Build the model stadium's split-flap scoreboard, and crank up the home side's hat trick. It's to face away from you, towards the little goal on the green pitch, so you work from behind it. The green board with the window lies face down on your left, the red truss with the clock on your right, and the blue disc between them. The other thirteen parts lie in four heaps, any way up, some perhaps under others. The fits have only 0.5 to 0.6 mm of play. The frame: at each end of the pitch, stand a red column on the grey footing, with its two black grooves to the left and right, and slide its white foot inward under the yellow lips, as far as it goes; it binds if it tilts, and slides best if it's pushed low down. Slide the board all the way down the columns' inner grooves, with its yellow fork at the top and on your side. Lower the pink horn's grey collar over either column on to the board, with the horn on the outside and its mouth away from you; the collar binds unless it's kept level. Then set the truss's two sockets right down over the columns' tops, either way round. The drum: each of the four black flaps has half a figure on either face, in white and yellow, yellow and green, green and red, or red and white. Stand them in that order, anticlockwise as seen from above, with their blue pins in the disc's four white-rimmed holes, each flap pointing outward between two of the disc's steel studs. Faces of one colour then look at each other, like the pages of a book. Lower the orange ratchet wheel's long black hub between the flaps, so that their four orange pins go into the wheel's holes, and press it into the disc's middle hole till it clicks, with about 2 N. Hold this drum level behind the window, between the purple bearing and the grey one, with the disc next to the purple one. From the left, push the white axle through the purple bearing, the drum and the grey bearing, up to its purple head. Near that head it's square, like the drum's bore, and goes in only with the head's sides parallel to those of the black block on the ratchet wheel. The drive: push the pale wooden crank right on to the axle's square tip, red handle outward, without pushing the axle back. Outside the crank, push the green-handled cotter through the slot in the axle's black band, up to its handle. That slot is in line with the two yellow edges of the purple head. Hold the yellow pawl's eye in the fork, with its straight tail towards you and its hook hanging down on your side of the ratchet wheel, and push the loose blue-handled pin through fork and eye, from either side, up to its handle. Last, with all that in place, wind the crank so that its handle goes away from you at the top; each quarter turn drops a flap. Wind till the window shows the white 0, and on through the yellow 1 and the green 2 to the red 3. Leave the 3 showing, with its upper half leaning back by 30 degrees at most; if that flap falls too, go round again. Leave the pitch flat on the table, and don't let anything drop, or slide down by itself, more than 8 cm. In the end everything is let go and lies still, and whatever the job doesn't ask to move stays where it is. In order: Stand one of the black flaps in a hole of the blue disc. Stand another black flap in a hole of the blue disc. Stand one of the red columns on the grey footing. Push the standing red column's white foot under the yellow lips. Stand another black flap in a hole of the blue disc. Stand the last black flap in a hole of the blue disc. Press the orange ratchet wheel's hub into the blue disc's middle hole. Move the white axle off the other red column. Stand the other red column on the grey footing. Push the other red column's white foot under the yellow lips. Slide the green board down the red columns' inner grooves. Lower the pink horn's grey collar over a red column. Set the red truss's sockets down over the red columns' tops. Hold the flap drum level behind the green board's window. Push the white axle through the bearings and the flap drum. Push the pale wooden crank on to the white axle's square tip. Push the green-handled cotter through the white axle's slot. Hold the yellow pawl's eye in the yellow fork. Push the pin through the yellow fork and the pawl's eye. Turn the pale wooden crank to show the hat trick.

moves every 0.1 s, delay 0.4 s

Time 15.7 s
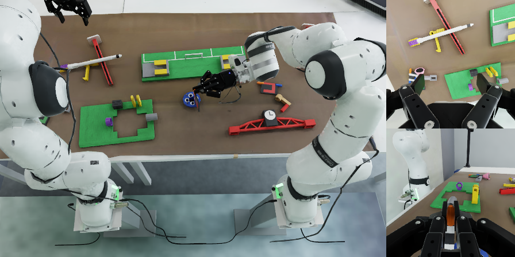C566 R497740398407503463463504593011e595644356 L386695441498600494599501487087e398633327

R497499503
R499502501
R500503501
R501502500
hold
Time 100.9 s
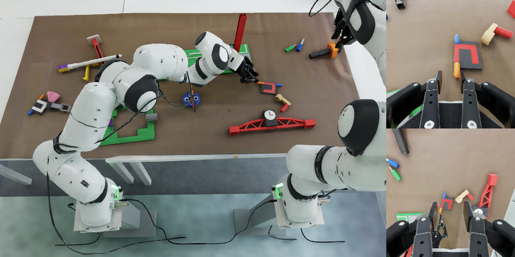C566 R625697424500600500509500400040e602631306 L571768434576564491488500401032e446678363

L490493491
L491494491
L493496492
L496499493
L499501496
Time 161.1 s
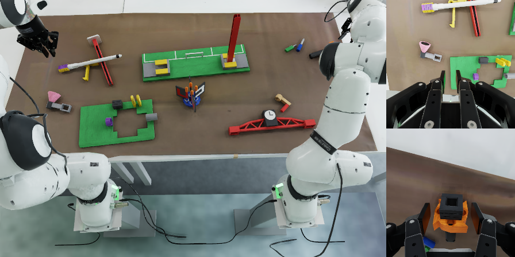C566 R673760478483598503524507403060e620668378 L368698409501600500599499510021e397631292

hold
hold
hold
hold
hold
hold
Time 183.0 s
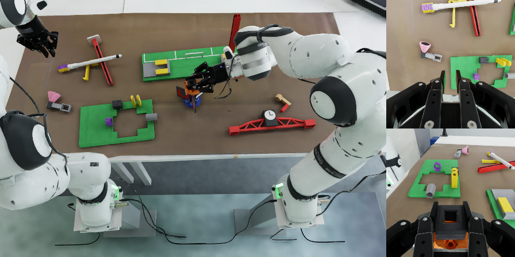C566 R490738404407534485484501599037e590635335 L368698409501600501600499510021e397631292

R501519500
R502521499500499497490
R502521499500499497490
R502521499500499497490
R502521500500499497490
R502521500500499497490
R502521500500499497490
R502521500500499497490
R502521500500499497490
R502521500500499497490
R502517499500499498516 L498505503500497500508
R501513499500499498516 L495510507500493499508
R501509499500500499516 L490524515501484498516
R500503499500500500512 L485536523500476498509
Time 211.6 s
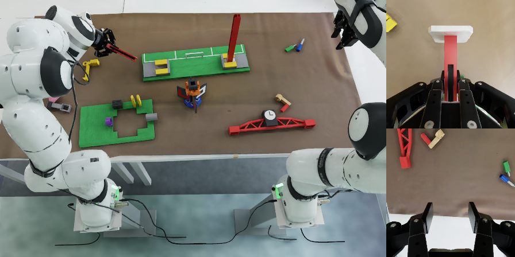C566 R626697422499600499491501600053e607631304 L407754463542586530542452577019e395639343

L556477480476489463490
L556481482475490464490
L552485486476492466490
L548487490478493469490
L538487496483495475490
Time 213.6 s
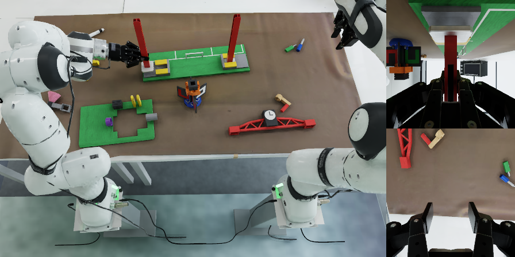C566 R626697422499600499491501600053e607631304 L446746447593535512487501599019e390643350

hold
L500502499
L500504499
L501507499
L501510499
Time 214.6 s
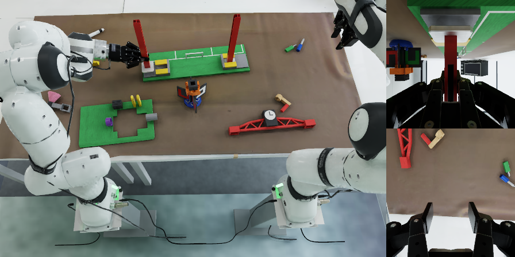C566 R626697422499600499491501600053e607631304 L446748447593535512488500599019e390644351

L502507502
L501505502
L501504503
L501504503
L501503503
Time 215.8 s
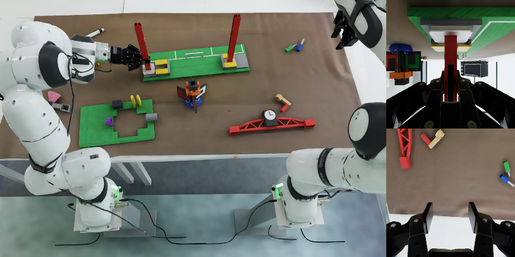C566 R626697422499600499491501600053e607631304 L447751447593535512488500599019e390645353

L499501500500499500516
L499501500500499500516
L499501500500499500516
L499501499500500500508
L499501498
L499501498
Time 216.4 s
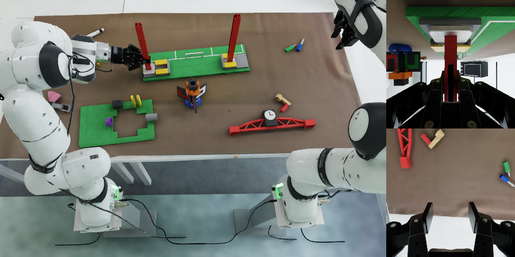C566 R626697422499600499491501600053e607631304 L447751447593535512487500599023e390645353

L499501498
L499501498
L500501498
L500501498
L500501498
L500501498
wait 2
L499499499
L495496499
L491494499
L481490498
L474485496500500501500
L469492495499498507500
L468500494498497513500
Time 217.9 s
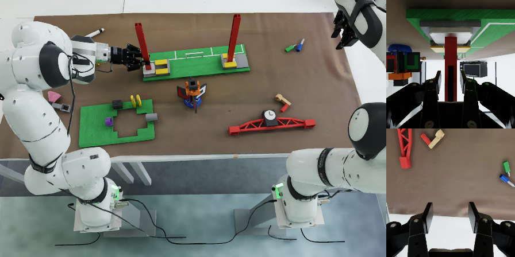C566 R626697422499600499491501600053e607631304 L446752447593535513487500599035e390645353

L475516493496494521500
L482530492494491526500
L491531490494491525490
L496528489495492522490
L498516490496495515465
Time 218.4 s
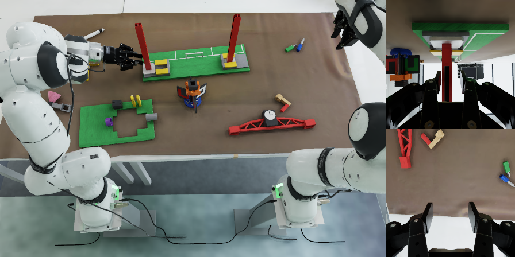C566 R626697422499600499491501600053e607631304 L437753448590540516483499599035e389644351

L497506492497497509475
L496498494497498505476
L495495495498499503493
L496494495498499503500
L497493495498499503500
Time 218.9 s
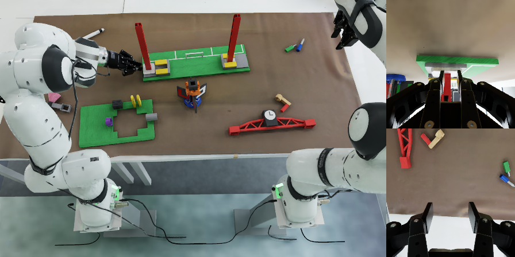C566 R626697422499600499491501600053e607631304 L434765447576562521474498597016e394642348

L497493495498499503500
L498493495
L499494496
L500497497
hold
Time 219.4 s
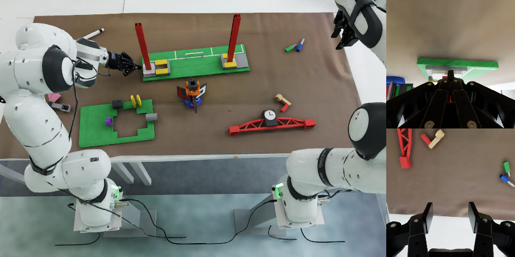C566 R626697422499600499491501600053e607631304 L434766446574564521473499596000e394642348

hold
L499502501
L499502502
L500502502
L501502502
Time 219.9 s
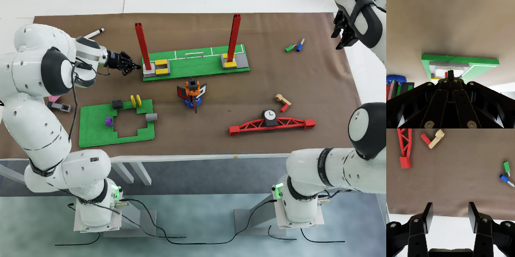C566 R626697422499600499491501600053e607631304 L433764445573565521473499596000e395640345

L501502502
L501502502
L501502502
L501502502
L501502502
L501502502
L500502502
L500501502
L500500503
L500499503
L500499502
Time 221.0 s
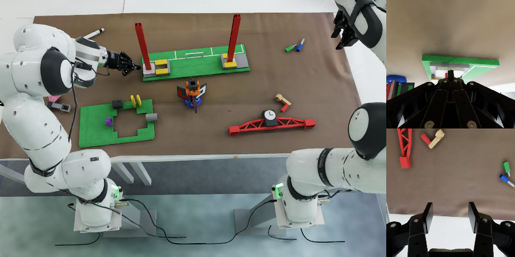C566 R626697422499600499491501600053e607631304 L433764445573565521473500596000e395640345

hold
hold
hold
hold
L502500500
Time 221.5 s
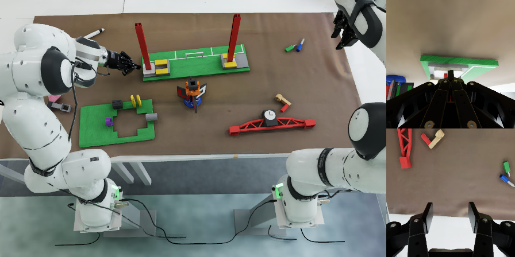C566 R626697422499600499491501600053e607631304 L433764446573565521473500596000e395640346

L504500500
L508500500
L511500500
L514500501
L515500502
L515501503
L515501504
L515501505
L516500506
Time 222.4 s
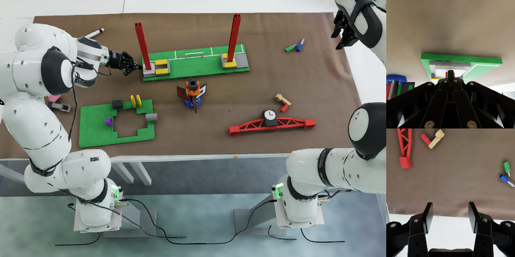C566 R626697422499600499491501600053e607631304 L436764445573565520474500597000e395640346

L516500506500497499500
L517500506499497499500
L517500506499497499500
L517500506499496500500
L517500506499496500500
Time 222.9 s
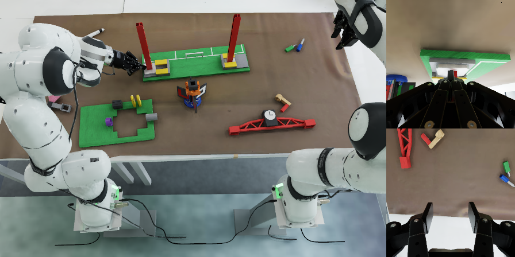C566 R626697422499600499491501600053e607631304 L440764445573565519476499597000e396641346

L518500506500496499500
L518499506500496499500
L517500505500496499500
L519499505499497499500
L522499505499497499500
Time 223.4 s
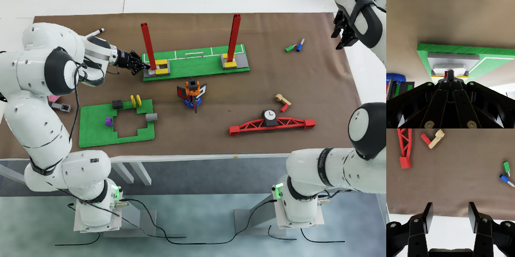C566 R626697422499600499491501600053e607631304 L444764446574565518477499597000e397641347

L523499504499497499500
L522500504499497499500
L516500504499497499500
L513499504499497499500
L512498504499497499500
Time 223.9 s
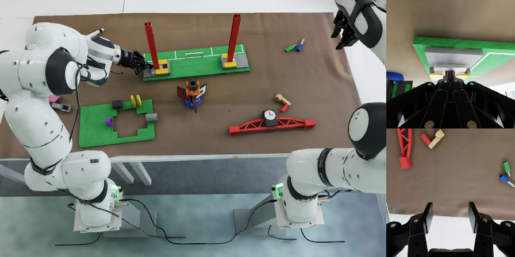C566 R626697422499600499491501600053e607631304 L448764447573565519476499597000e398641348

L512498503499496499500
L512498503499497498500
L512498502499497498500
L511498502499497498500
L511498502499497498500
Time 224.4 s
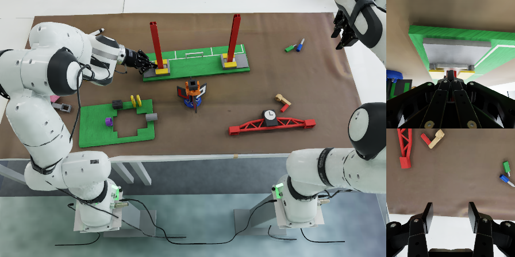C566 R626697422499600499491501600053e607631304 L453764447574565518477499597000e399642348

L511498502499497498500
L511498502499497498500
L511498502499497498500
L511498501499497498500
L511498501
L511498501
R494504503499503501500 L507498501499499499500
R489509505498506503500 L503499500
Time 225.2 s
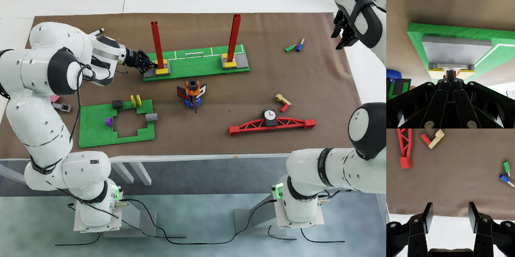C566 R626697422499600499491501600053e607631304 L453764447574565519476499597000e399642348

R475521512497513507500 L494500499
R463530518496518510500 L484500499500500500500
R450542525493524514494 L472500498
R443551531492529516494 L462500497500499500500
R438556535490531517468 L455500494500500501514
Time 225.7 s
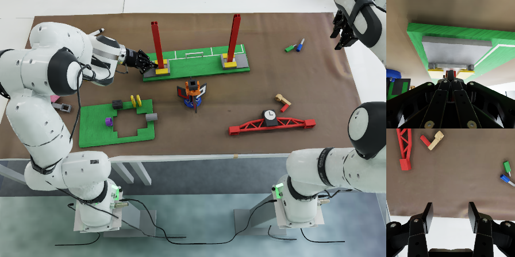C566 R624698423498600498494502600053e607631306 L453764447574564519476499597000e399642348

R437558536488532516473 L454500491500501502505
R437557535486532516460 L457499484501506505519
R437555536485532516469 L461498478503512507507
R437554536483532515480 L466495469504521511528
R437553537482531515493 L469492464506528514520
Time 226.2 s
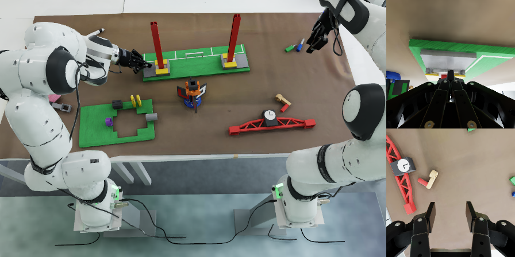C566 R605714430477597491525515596038e606631318 L444765448574564520474500596007e397642348

R437554537480530514500 L471489460507535515529
R437554538479529514500 L473487459507539515517
R437555538477528513500 L473488457506542513529
R437555539476527513500 L473489457505543512516
R442551536477524511500 L473491457503544510515
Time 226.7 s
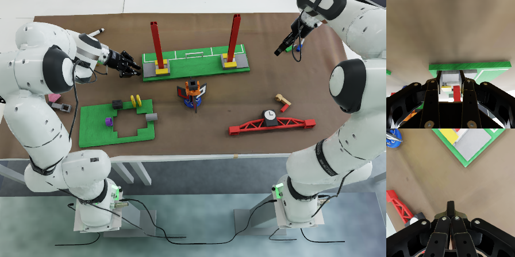C566 R580734441452586484553543573000e604636339 L432767441569572506496495600033e395641347

R447547534478521510500 L474491458502545509500
R460535528483516507500 L474491458500545506500
R470525522487512505500 L474491459498546505500
R482511515492507503500 L473491459495546502500
R490502509496504501500 L473492460493545501500
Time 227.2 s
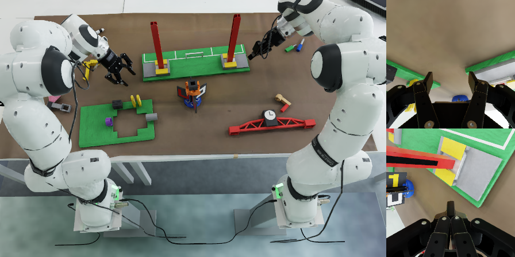C566 R557754451432570479562571535000e601647360 L424765426552582477549494587063e395640345

R494496504 L475494465492541499500
R496494502 L477497469492538499500
R496495500 L482499477493529499500
R496496499 L486499483494522499500
R496497498 L489499489495514500500
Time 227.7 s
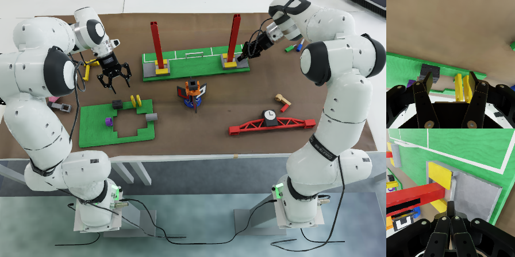C566 R548764458426564478561577517000e600656371 L416763411527582450589499545064e397640345

R497498498 L491498494497508500500
R499498498 L492498496498505501500
R501498499 L493497497499503501500
R502498499 L493497497499503501500
R502499499 L493497497499503501500
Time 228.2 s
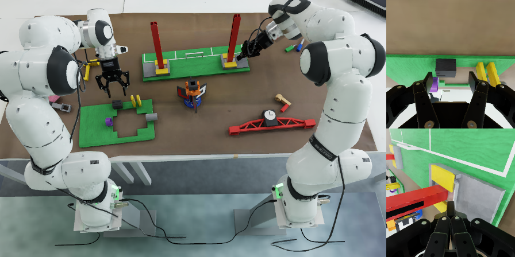C566 R547763458426563478561577516000e600657371 L413763403512578438599498517064e398641347

R502500499 L494497498
R501500498 L496498499
R500501498 L498499499
R500501497
R500501497
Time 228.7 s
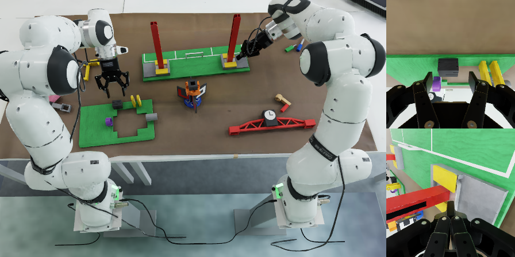C566 R547762458426563479561577516000e600656371 L412762403510577437599498514064e398641348

R500500498
hold
hold
hold
hold
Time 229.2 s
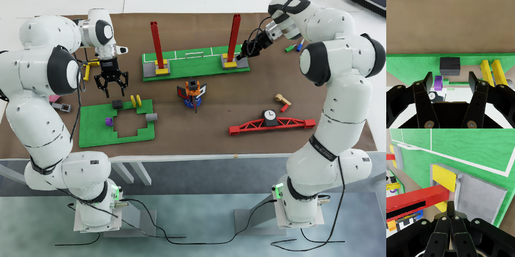C566 R547762458426563478561577516000e600656371 L411762403509577437599499513064e398641348

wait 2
L500502498
L500504496
L501508492
L501513488
L501512490
L501513490
L501512492
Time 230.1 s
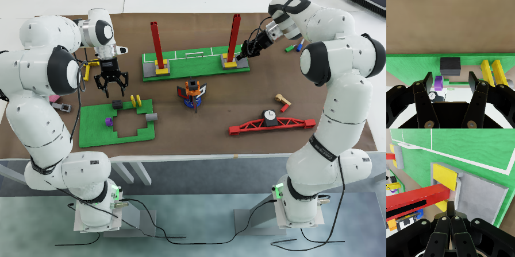C566 R547762458426563478561577516000e600656370 L411762402509577437599499513064e398641348

L502512492502499500500
L502511493
L502510493
L502510493
L502508494
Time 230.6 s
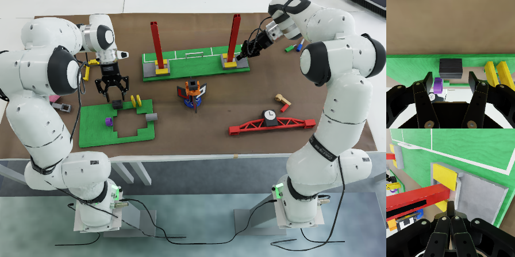C566 R547762458426563478561577516000e600656370 L411766399509576436599499512064e398641348

L502506495
L502505497
L502504498
L502503499
L502502499
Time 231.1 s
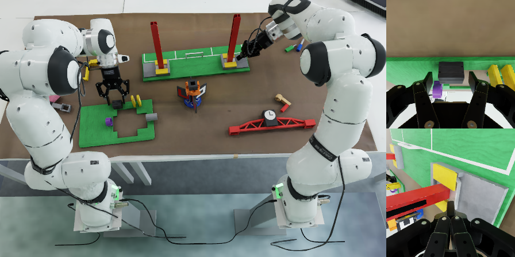C566 R547762458426563478561577516000e600656370 L411768397508576436599499512064e398641348

L502502499
L502502499
L502501498
L502500498
L502498498
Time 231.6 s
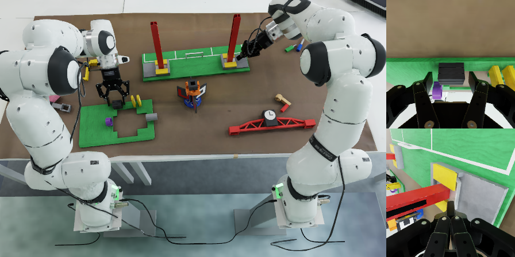C566 R547762458426563478561577516000e600656370 L411769396508576436599499512064e398641348

L502497499
L502497500
L502498500
L502500500
hold
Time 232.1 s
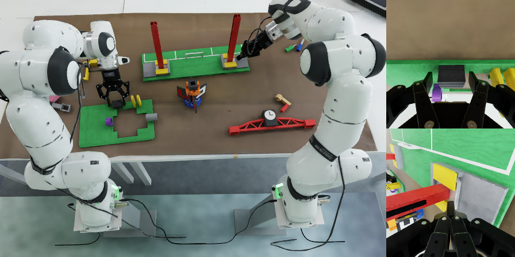C566 R547762458426563478561577516000e600656370 L411770396508577437599499512064e398641347

hold
hold
hold
L500501501499500500460
L500501501499500500460
